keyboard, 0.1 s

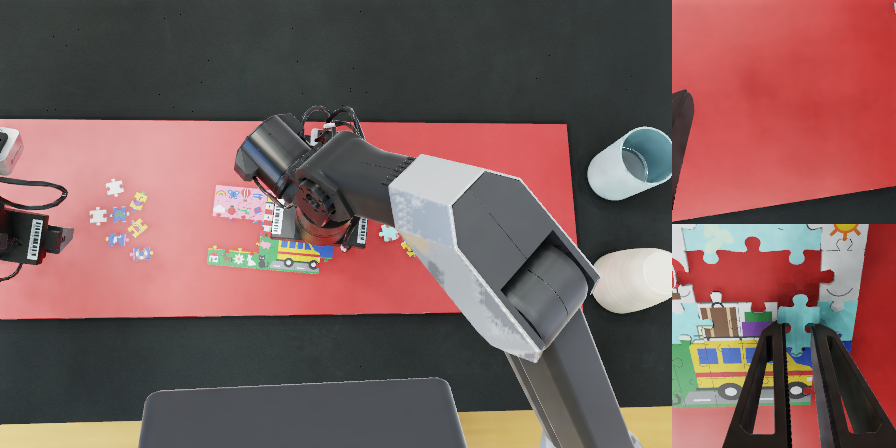R 45 828 152, 0 100 1, 100 0 -9, 14. L -281 769 146, 5 96 27, 99 -1 -16, 95. Camera 852, 8 98 19, 100 -8 0

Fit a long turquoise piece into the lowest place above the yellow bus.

R> r3 x2
